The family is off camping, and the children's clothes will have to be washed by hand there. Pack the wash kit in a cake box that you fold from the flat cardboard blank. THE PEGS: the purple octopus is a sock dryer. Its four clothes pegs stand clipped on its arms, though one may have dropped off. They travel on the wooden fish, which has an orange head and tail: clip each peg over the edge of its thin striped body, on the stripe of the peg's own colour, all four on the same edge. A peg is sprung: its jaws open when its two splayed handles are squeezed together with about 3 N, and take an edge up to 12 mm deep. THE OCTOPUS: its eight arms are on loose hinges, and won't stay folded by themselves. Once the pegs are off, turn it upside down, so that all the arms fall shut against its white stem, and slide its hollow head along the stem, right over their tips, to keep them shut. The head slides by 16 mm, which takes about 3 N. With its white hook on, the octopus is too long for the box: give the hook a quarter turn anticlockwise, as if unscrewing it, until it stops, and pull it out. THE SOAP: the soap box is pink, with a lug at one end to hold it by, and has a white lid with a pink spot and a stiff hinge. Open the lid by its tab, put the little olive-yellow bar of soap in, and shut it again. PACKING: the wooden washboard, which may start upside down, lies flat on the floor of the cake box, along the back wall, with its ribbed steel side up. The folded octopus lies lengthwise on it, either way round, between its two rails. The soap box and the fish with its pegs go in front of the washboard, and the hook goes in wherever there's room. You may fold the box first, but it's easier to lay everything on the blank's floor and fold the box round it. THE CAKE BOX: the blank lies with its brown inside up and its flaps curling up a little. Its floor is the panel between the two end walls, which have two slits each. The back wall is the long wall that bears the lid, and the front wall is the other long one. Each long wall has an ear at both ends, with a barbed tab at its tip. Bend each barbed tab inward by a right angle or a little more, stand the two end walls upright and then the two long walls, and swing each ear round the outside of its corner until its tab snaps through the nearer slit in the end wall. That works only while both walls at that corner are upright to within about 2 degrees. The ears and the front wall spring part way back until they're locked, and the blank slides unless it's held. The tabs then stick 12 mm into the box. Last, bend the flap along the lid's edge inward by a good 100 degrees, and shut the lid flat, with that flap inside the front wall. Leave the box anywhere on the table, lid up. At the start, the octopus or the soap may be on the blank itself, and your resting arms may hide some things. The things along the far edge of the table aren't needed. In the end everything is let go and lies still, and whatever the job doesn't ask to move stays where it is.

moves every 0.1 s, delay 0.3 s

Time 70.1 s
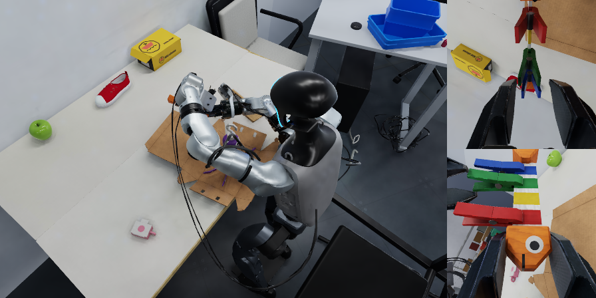C554 R479700433401502484494587549034e559714419 L468683430476583551462540417031e487649362

R500503500501496496490 L544492496499502496507
R501506500503491493490 L544493496499501497507
R501508499503488491490 L543494495499501497500
R501509499502488491490 L543498495498500497500
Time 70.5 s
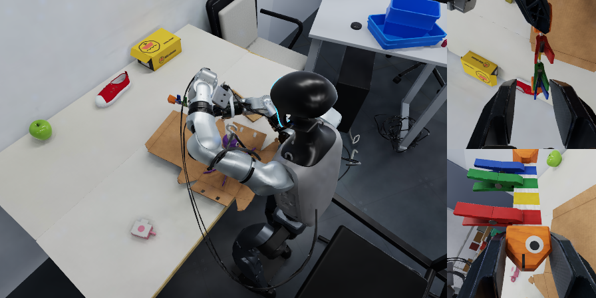C554 R479700433401502484494587549034e558714420 L480677428479584551462541417032e488645358

R501509497502488491490 L543502496497500497500e506496508
R501509497502488491490 L542504496497500498500e506496511
R502509497502488491490 L541506495497499499500
R502509498502488491490 L539510494497499500500
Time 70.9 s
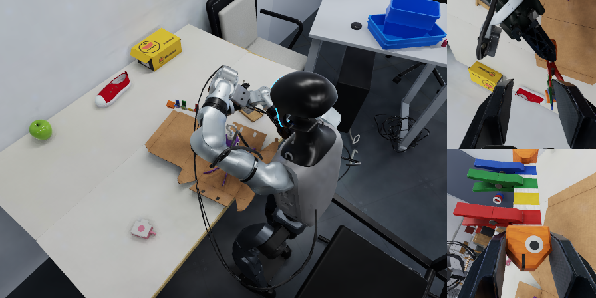C554 R479703433405513472496585553034e557709427 L494676426482585549462540416037e491641358

R502511500503488490490 L538512493496498499500
R502511501503488490490 L533518490496498498500
R502512501503489490490 L530522486495498496500
R502512501503489490490 L527524484495499496500
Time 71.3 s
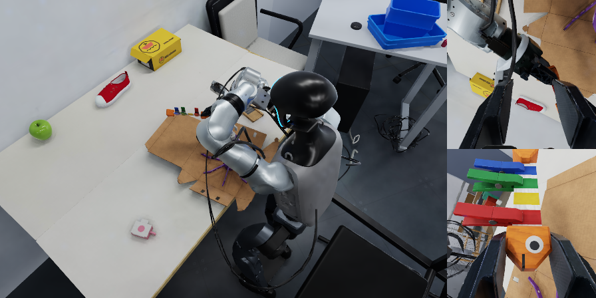C554 R479705432412523459496584555034e555703434 L509679425482587545462536415037e494639363

R500500500500500500490 L500500500500500500500
R500500500500500500490 L500500500500500500500
R499492499499500503490 L496489505503502502500
R499494504 L496491504
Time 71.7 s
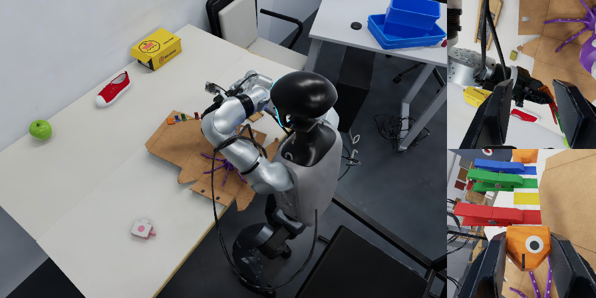C554 R480707431421532449496582557034e552695438 L517685422484590541465533413037e496638367

R500498503 L497495503
R500498503 L499497502
R500498503 L499498501
R500497503 L499498501
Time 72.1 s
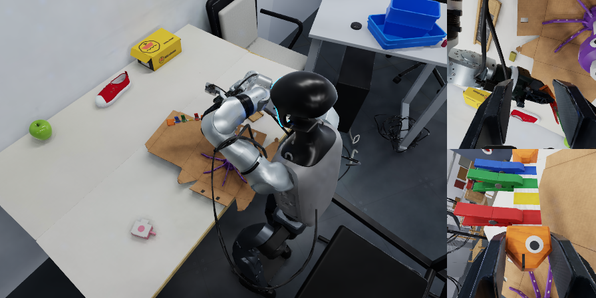C554 R480708431421533448496582557034e552695438 L517685422484590540464532413037e496638366

R499497503 L499498501
R499498503
R499499502
hold
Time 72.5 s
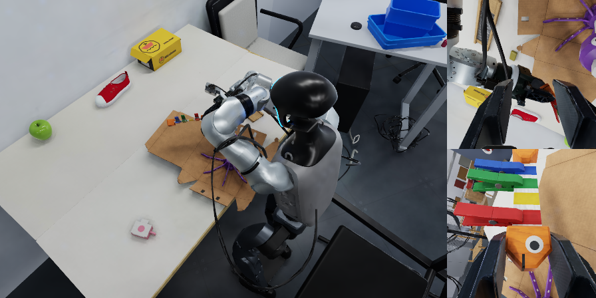C554 R480708431421533448496582557034e552695438 L516684422484590540464532413037e496638366

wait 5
L504510499495502497500
L508520497490505494500
L512528495487507492500
L513530493486507491500
